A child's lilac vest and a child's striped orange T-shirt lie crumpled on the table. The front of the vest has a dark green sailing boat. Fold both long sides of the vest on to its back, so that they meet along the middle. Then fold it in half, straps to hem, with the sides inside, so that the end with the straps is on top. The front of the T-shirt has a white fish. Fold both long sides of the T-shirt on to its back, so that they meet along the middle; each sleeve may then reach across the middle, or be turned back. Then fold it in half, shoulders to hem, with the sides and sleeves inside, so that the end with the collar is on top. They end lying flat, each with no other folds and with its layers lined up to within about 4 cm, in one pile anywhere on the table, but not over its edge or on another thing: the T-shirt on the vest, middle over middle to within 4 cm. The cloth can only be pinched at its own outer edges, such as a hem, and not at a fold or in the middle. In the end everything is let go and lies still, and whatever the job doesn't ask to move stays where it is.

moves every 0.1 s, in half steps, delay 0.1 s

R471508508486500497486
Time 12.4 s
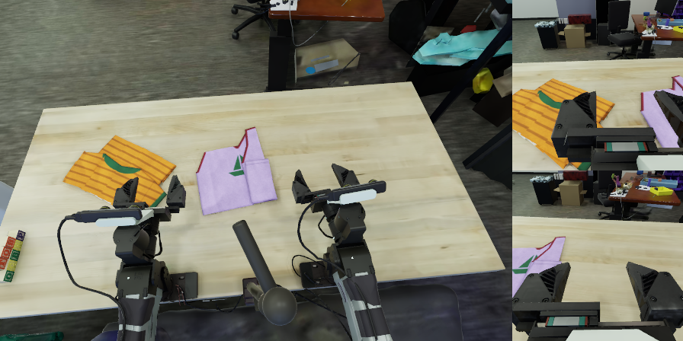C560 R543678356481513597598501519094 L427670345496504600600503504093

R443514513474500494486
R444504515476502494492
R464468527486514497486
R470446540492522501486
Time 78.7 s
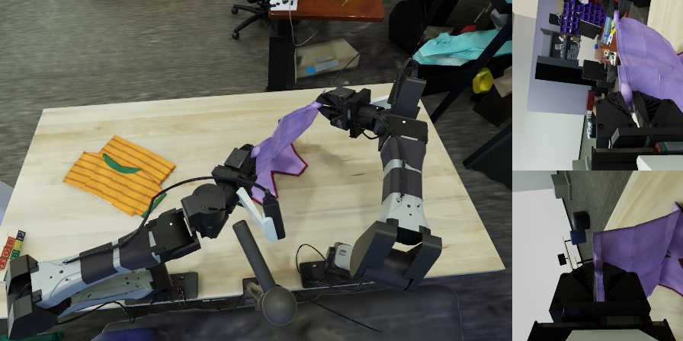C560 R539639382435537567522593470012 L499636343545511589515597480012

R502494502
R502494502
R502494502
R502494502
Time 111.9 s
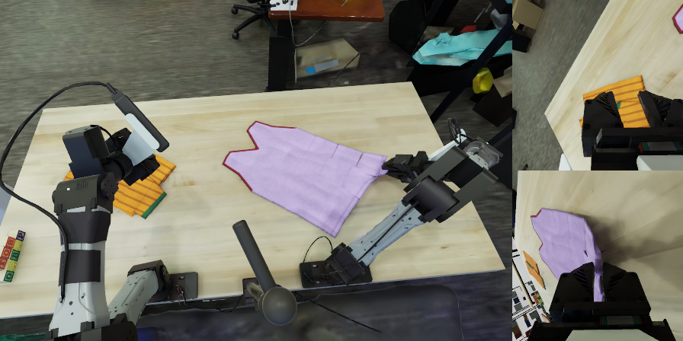C560 R603700364442568544559573465012 L426650357508562578559560446038

R502518476481490510490 L490506495487494487500
R488506475483494513490 L488506495487494489500
R480498474485496515490 L488506497487494487500
R476496474485498515490 L490504497487494487500
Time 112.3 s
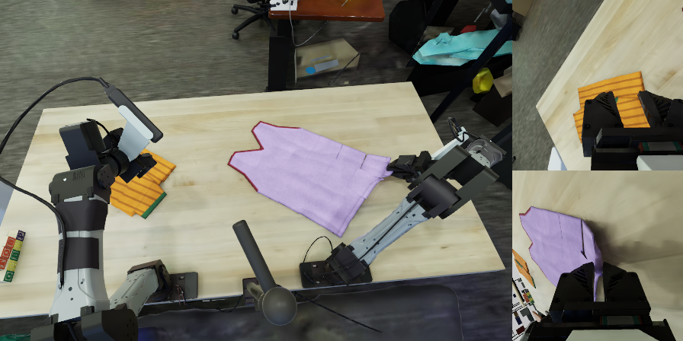C560 R607703365442571540563570466012 L423652359506566574565554446038

R478496476485498515490 L492504495487494489500
R478496478485498515490 L494502495489496489500
R478496478487500515490 L494504495489494489500
R476496480487500515490 L490506495489494489500
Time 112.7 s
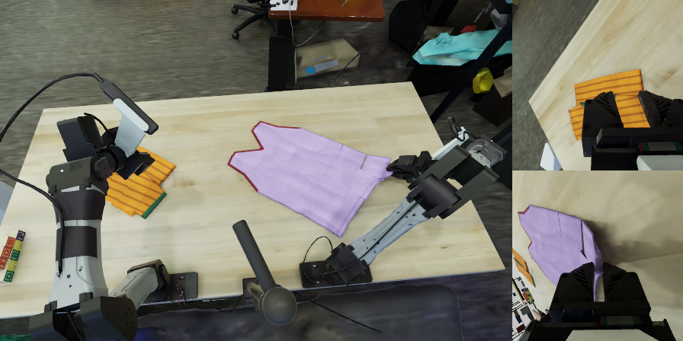C560 R607703364442572539562570465012 L421653360506570572568549446038

R477496482489500513490 L497502494491496491500
R481496486491500511490 L499498490493498493500
R487494491495500508490 L503494488495500494500
R492494495 L503494488496502496500
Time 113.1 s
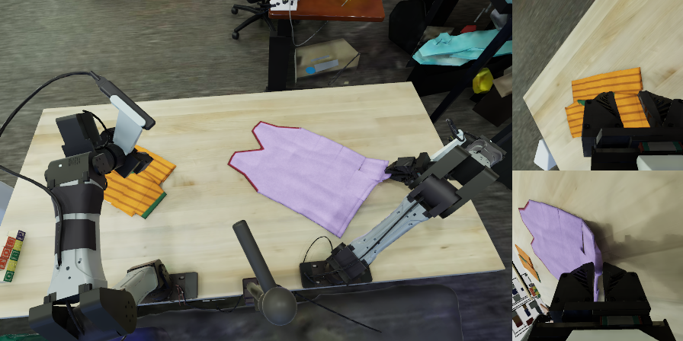C560 R605704362439571536560571462012 L419655361505571570571546447038

R496494500 L503496490496502496500
R498494502 L503496490496502496500
R498496502 L505496492
R500496502 L506498495
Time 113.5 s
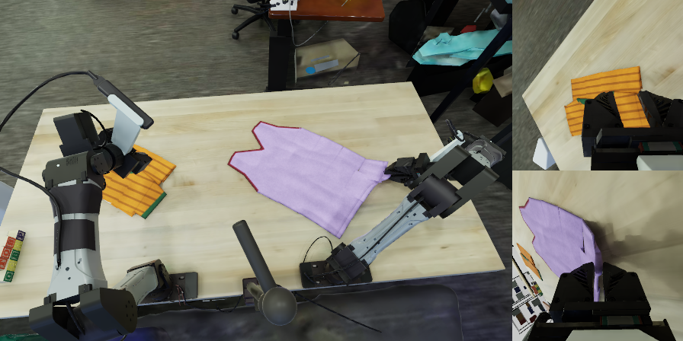C560 R604703361438570534559571461012 L419654360505572569572545447038

R500496504 L506502497
R500496504 L504502498
R500496504
R500496504
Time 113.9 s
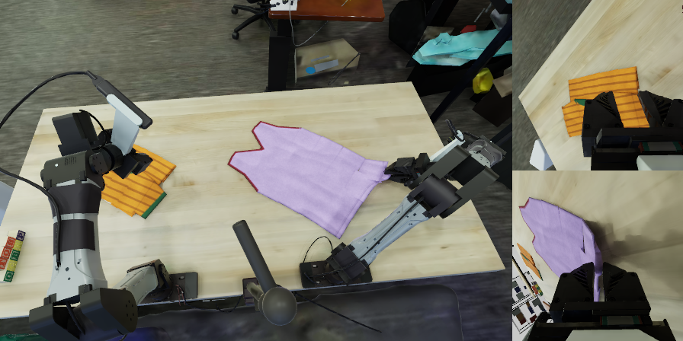C560 R604703361437570534558571461012 L420654359507573568572544446038

R500496504
R500498502
R500496502
hold
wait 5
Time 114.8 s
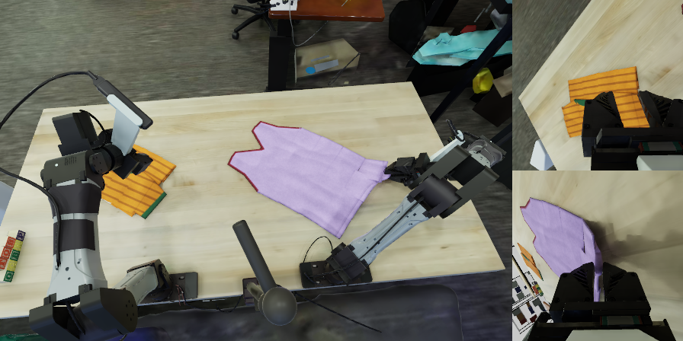C560 R604703361437570535558572461012 L420654359508573568572544445038

hold
R500500500500500498517
R500500500500500498517
R500500500500500498515
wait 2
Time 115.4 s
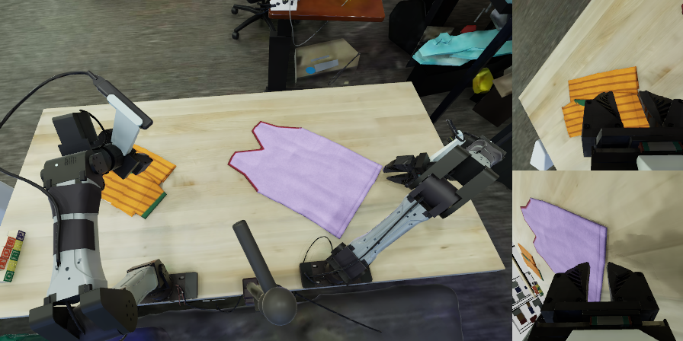C560 R604703361437570535558572461027 L420654359508573568572544445038

hold
R515474491506508495512
R529448484513516491512
R542428478519522490506
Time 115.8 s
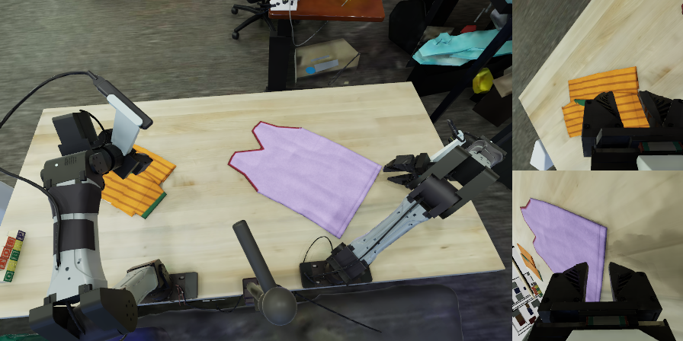C560 R604703361438570535559571462033 L420654359508573568572544445038

R507434493511512485511
R459454509500498482511
R420470521490488481507
R432486522487488485500
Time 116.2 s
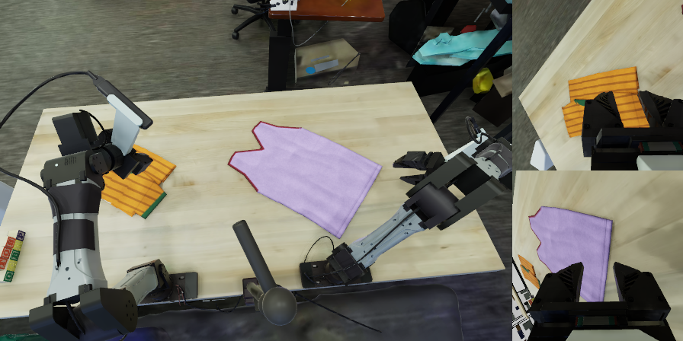C560 R606691358448573545562568462049 L420654359508573568572544445038

R442496515486490481512
R447504511482494478512
R435504510478492474507
R449500514484492477500
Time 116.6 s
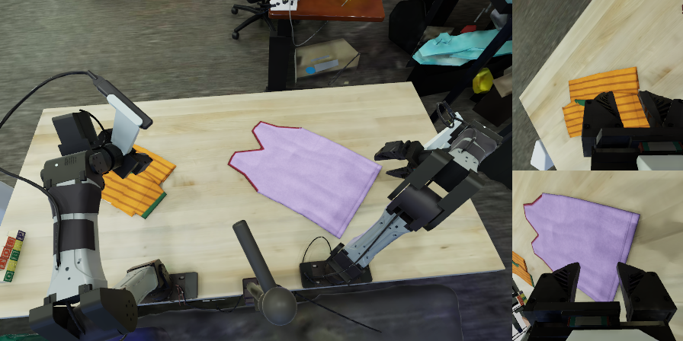C560 R593687361451579537571561464061 L420654359507573568571544446038

R450504516484494475512
R449512514482496474512
R439516513478494472507
R453512514484494475500
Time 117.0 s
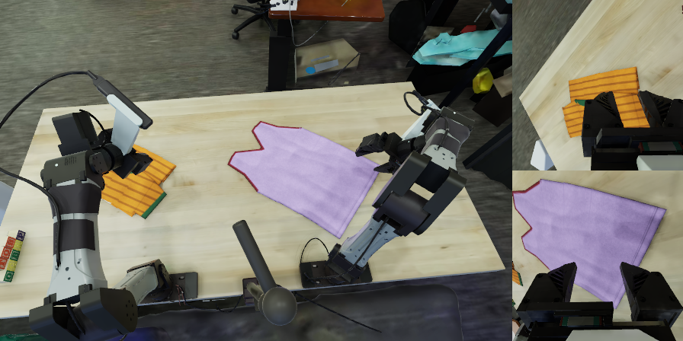C560 R583686363456585529578552466072 L420654359507573568571544446038

R456514516484496473512
R456522516484498471512
R446524517483496468506
R456520518486496473500
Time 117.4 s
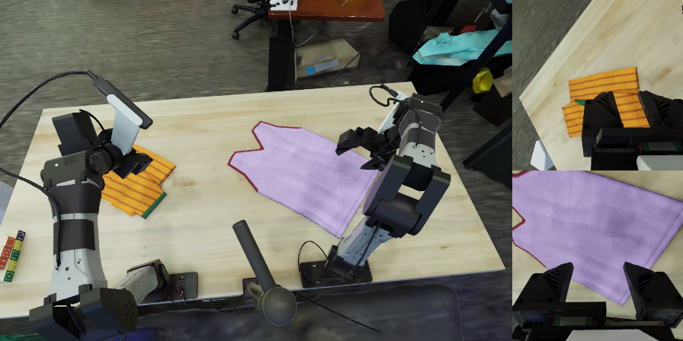C560 R569686364465592518587539469084 L420654359507573568571544446038

R462522519488498473500
R460528523489498469500
R450532526487496467500
R458528526490496471500
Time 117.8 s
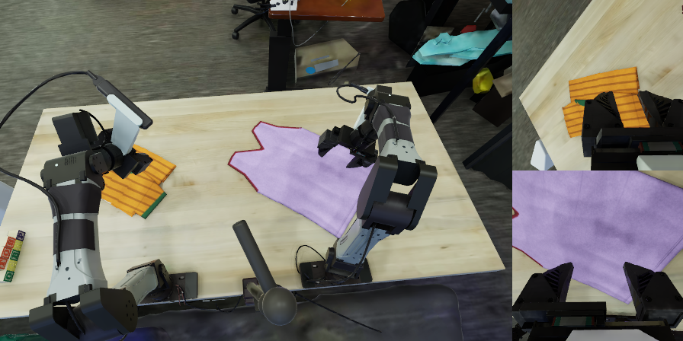C560 R558688365474596509592528474084 L420654359507573568571544446039

R463536529490498471500
R465540535491500469500
R454544542491498467500
R461536539494496471500
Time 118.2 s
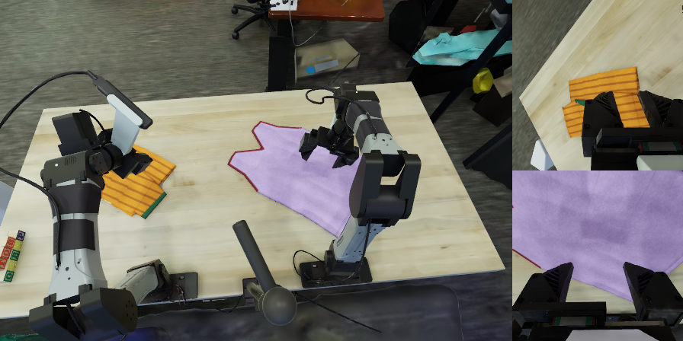C560 R547693366484599500596516478084 L420654359507573568571544446039

R475552536496500476500
R487568533498502478500
R489582533498502478500
R494578528500502482500
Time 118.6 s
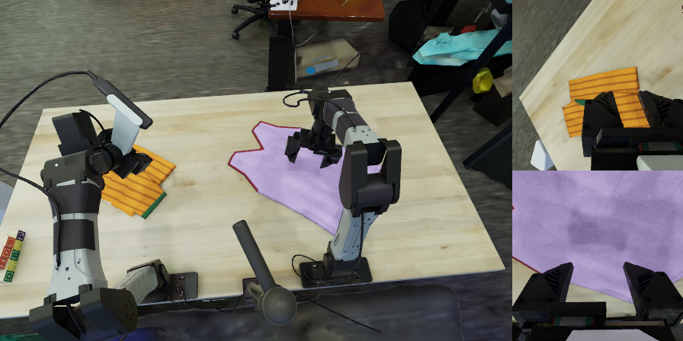C560 R540699368491600496598508482084 L420654359507573568571544446039

R500566520501502486500
R511554517503504488500
R512548519503502488500
R513550517503502488500
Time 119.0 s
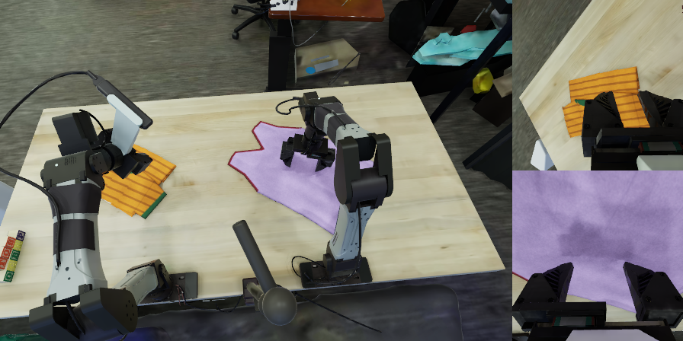C560 R538706369494600495598505482084 L420654359507573568571544446039

R513552515501502488500
R498546502501486490500
R483536492501470490500
R469528483501454490500
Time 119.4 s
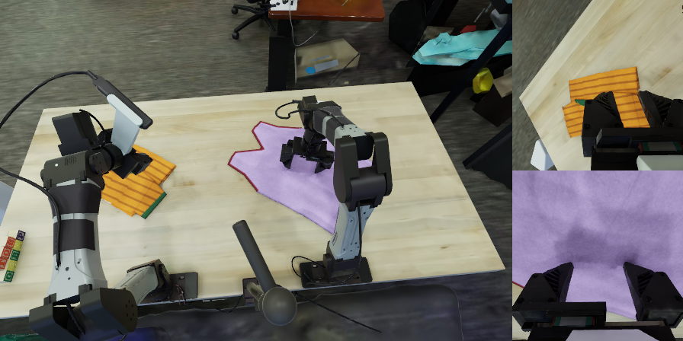C560 R538710369495600496599504484084 L420654359507573568571544446039

R462522477501446492500
R464520477501450494500 L527512488494504499500
R470520479500456496500 L552524478490510501500
R471520483500460496500 L573536466486514501500
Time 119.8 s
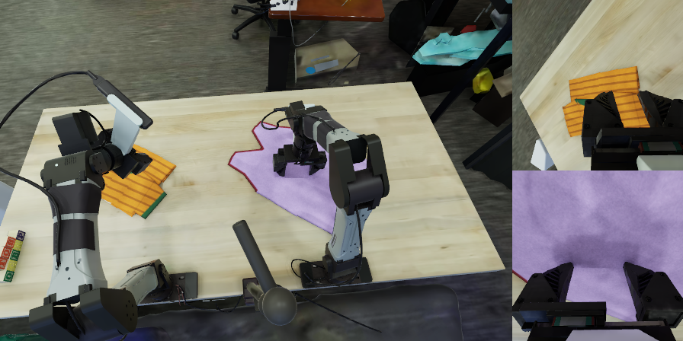C560 R532711365499600495600502507084 L421654359507573568571544445039

R479520490500470496500 L559536463486510501500
R477520490500470498500 L556548455480508500500
R475520488500468498500 L558554453478508500500
R469518483500464498500 L575564448474512500500
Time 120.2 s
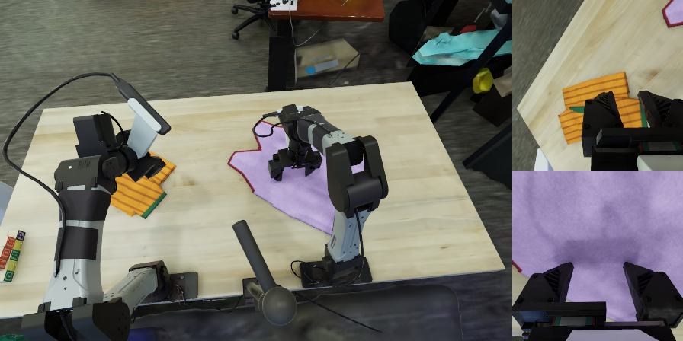C560 R530711363500600495598501521084 L429655357511574567566545440039

R473518488500470498500 L556554453478508500500
R473518488500470498500 L550552454478506500500
R473520488500468498500 L554554453478506502500
R469518483502464498500 L569560446476510502500
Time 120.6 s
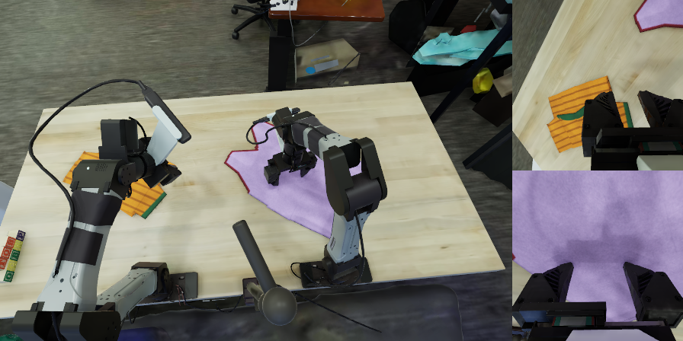C560 R526711361500600495594501534084 L440660353516578560561540432039

R473518488502470500500 L552552452478506502500
R482502494500482500500 L544552454478504502500
R492484501500490500500 L548554452478504504500
R492468503 L563562447475508506500
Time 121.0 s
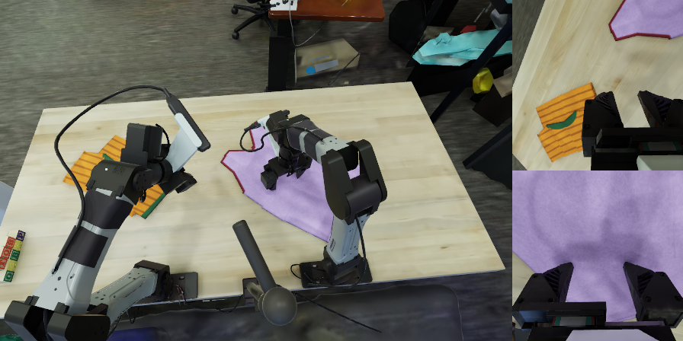C560 R523711358501600496588501547084 L452664348520582554555536425039

R492468505 L546558454477506506500
R493456509 L540560455475504506500
R495450510 L544560454475504506500
R497442510 L559564449473510508500
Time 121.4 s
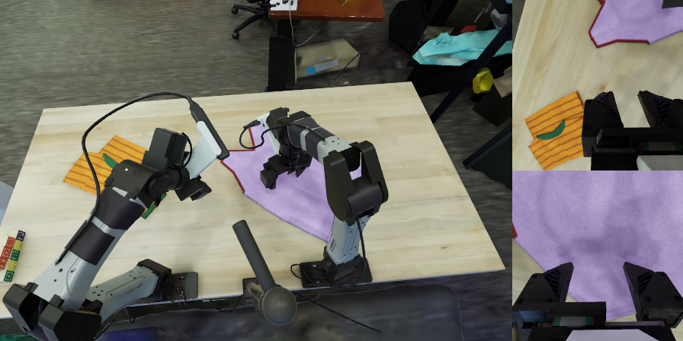C560 R522707358500600495588503548084 L461668344522585548550532420039

R497454510 L544558454477508508500
R519452516506502497500 L540556455479506508500
R540450522508508497500 L544554454479506508500
R556438531512512499500 L559560449477510508500
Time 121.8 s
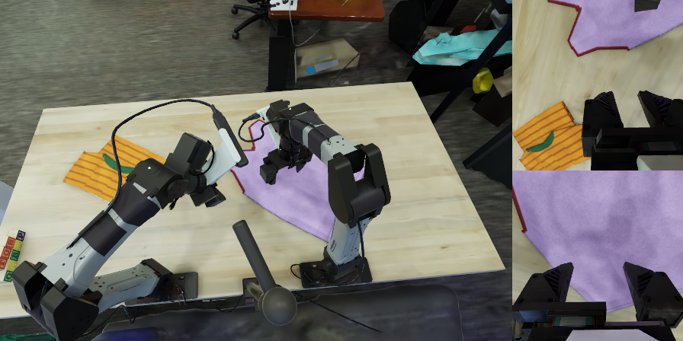C560 R523700358499600496588503548084 L472673339525589539543526414039

R548448530512510499500 L542552459481506508500
R551454535514510499491 L541546463483506507500
R555462535512510499491 L549542464484508505500
R567462540514514499494 L566546460482512504500
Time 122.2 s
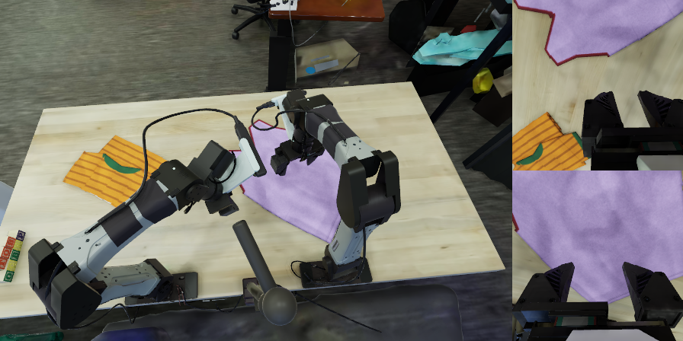C560 R530692361497600501591503541078 L481680334524592530537520409039

R555466539514512499500 L551536468486508505500
R555476541516512499495 L555528469486508501500
R558486545518512500495 L561526467486510501500
R570494552520516502500 L576532458484514501500
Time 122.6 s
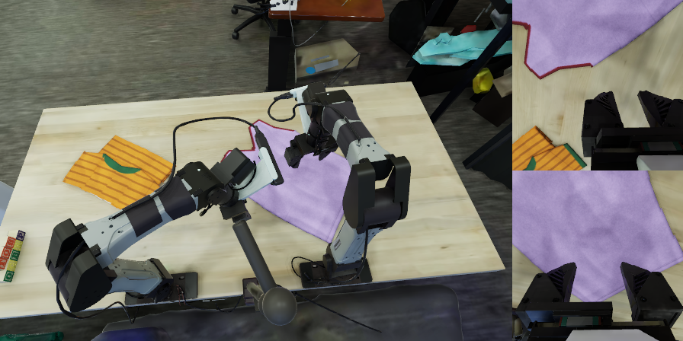C560 R540689365496600505594502533072 L490685330523595522531514406039

R558496545518512500500 L557530463486510501500
R554514545518510500500 L555530463484510501500
R554530545518510500500 L557530463484510503500
R558538547518512502500 L568534460482514502500
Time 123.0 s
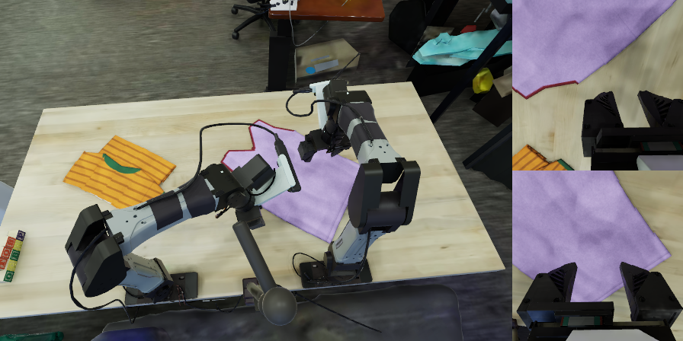C560 R550689369495599511597502525071 L500689326524596515525509404039

R554530549518512500500 L554532458484512503500
R536530547518506498500 L533538465486508503500
R520534542514502497500 L521538472490504503500
R515538535512500497500 L516540475490504503500
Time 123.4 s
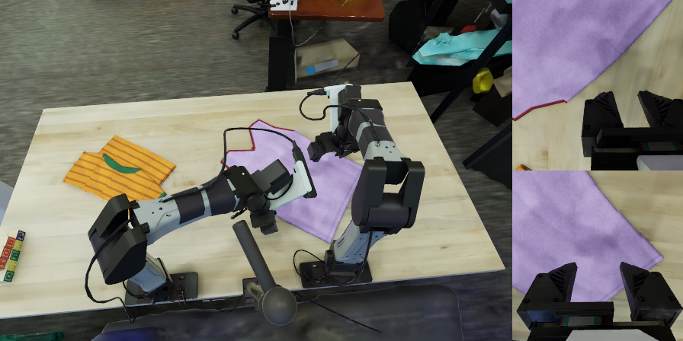C560 R557695371494599516598503518071 L509694323525596509520504402039

R513534533510500497500 L512542475490504503500
R515532533510502497500 L506540476492504503500
R515530531508502497500 L502538474492504505500
R514530527506502497500 L498540472491504507500
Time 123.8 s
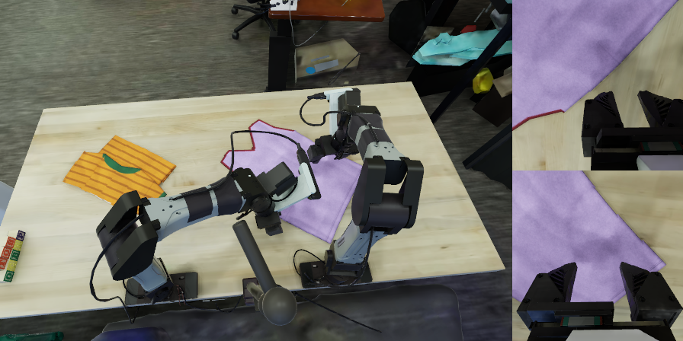C560 R558698373494598518598503518071 L512697323527596508519503402039

R514532525504502496500 L495544469489504509500
R514534523 L492544471489504509500
R514534521 L490542471489504509500
R512528521 L486538471489504509500
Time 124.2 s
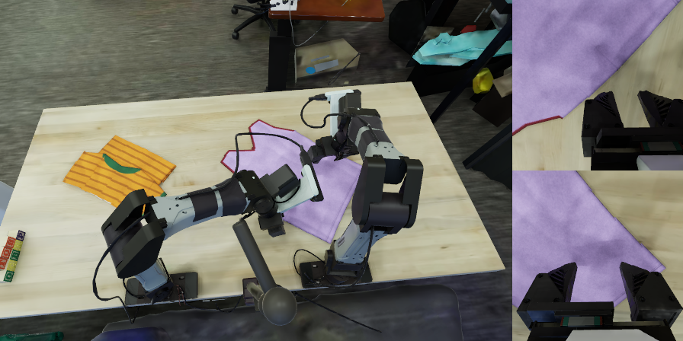C560 R558701374494598520598503517071 L514699322527596508518503402039

R510524519 L484534471491502509500
R508520519 L482530472491502509500
R509520517 L482528472491502509500
R509520515 L482528474491502509500
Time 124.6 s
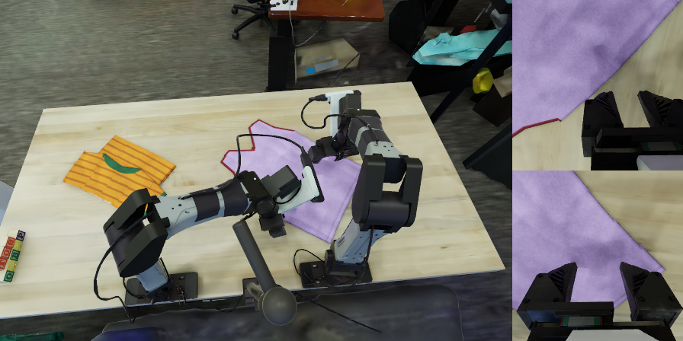C560 R559701374494598520598503517071 L515700322527596507518502402039

R509520515 L480528474491502509500
R507518513 L484524477491502507500
R507510509 L487516483494502505500
R506502505 L493506489
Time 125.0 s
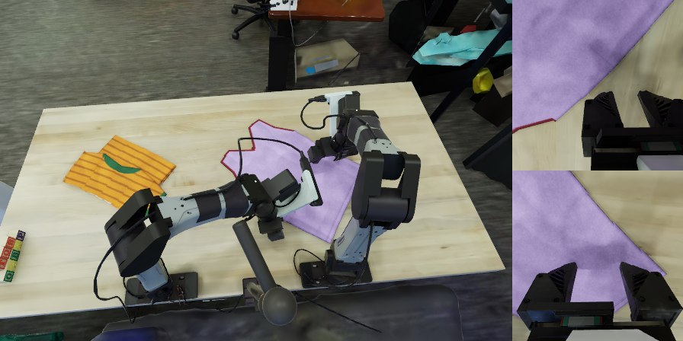C560 R559704376494598520598503517071 L513703320525597504517500401039

R506500503 L495502494
R504500500 L494502495
L494502497
L496502498
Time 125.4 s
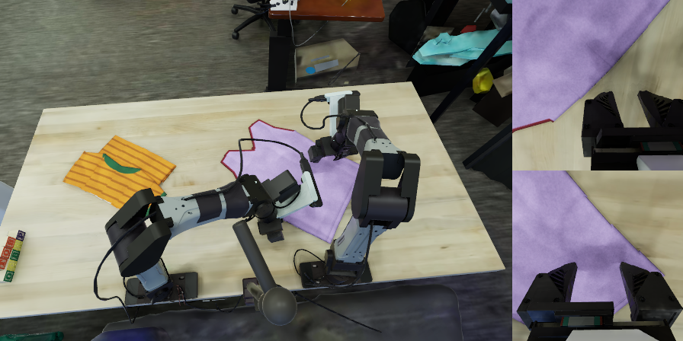C560 R560704376495598521599501517071 L513703319524597503516499401039

hold
hold
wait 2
L491474515500512500500
L481450529500522500500
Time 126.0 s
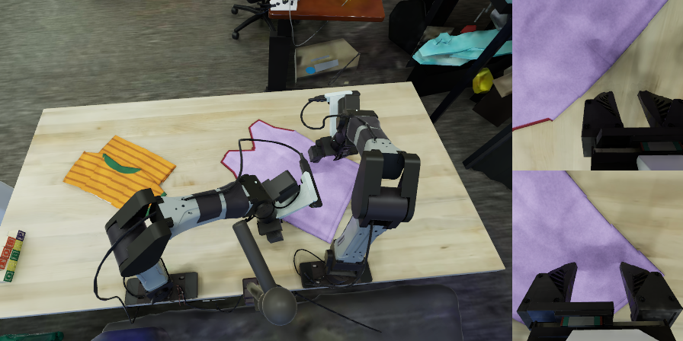C560 R560704376495598521599501517071 L512703318523597503516499401039

L479428538502532498500
R488460481500502500481 L477414558504542496500
R477420466500504500481 L469412558502552496500
R464402451502508500460 L465432551500554498500
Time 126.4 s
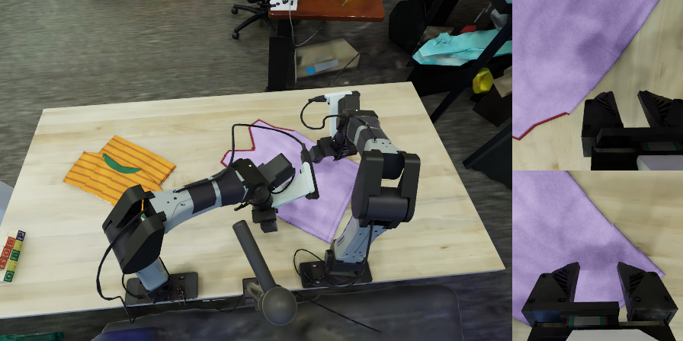C560 R560703375495598519599501517058 L509695325524597500503499400039

R456392450506508501469 L464458541498554500500
R454406448506510501483 L466478527498550504500
R455458440502512502493 L468490525498550502500
R457498436500514502493 L471492532498548498500
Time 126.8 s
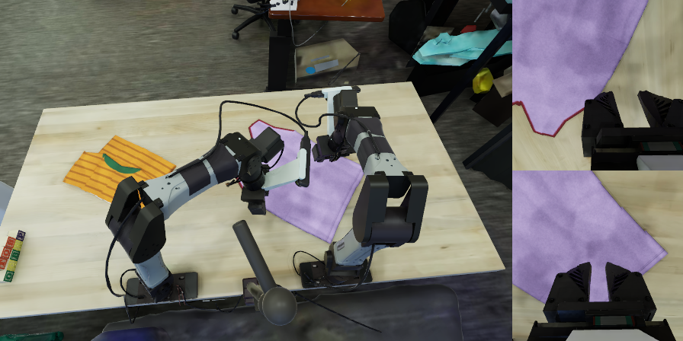C560 R553691368496598522599501515021 L504689333522597494482498402039

R458526434500514500500 L475496536498546496500
R470550455500512500500 L474508540500546496500
R479558484506510501500 L477516536500546496500
R490558505512510501500 L479520534501542494500
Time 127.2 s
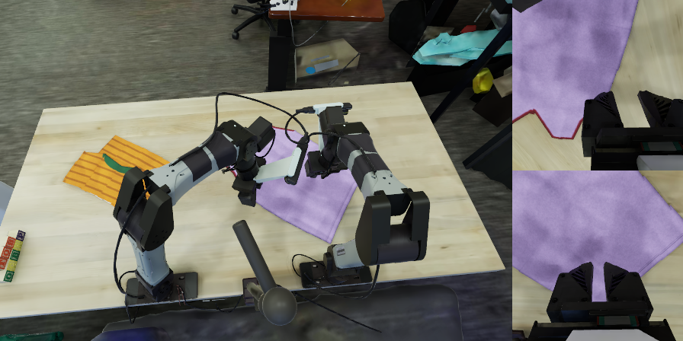C560 R547697356497599516599502512016 L500691339520597489463497407039

R491538515514508501500 L488512527501534494500
R492510525516506501500 L494514522501526494500
R493490530516504501500 L501516514503520492500
R494486524514502501500 L503520512501514492500
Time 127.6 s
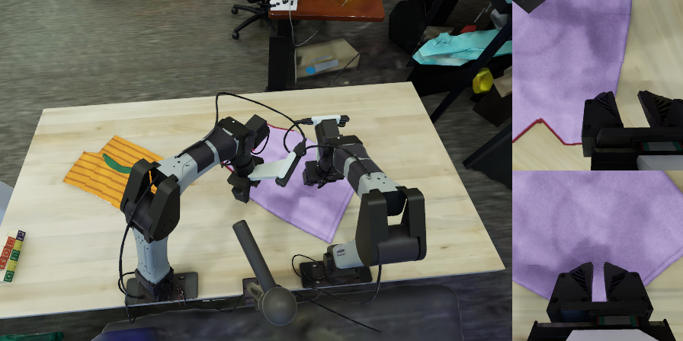C560 R547705354497599517600502508016 L497696342517597485450496414039

R495488516510502499500 L501524514501510492500
R495490512508502499500 L499524512501508494500
R495490510506502501500 L499524510500506496500
R497490506 L499518508500506496500
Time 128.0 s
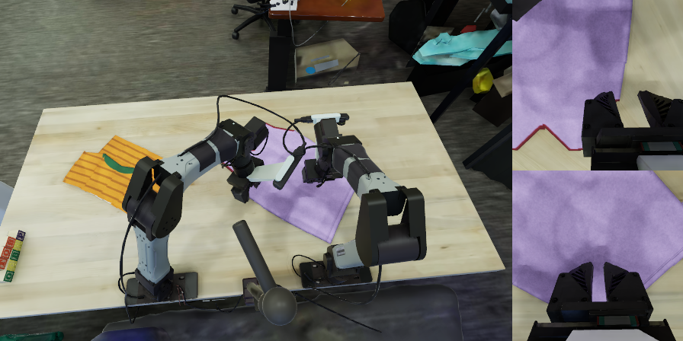C560 R546705356497598520600501508016 L497700344518597485445497416039

R500492504 L499518510498504496500
R500494504 L497518508498504496500
L497518508
L497512506
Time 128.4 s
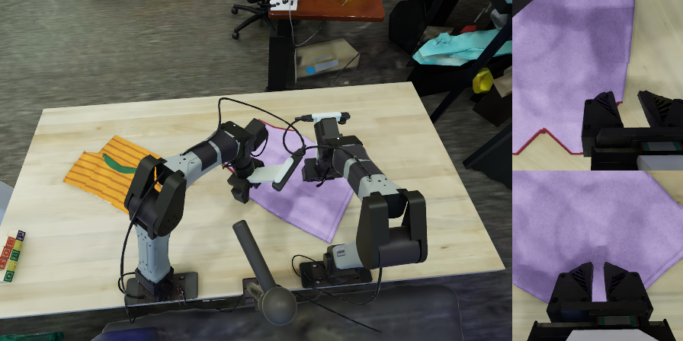C560 R546704357497598522600501507016 L496702344518597485444498417039

L500506504
L500502504
hold
hold
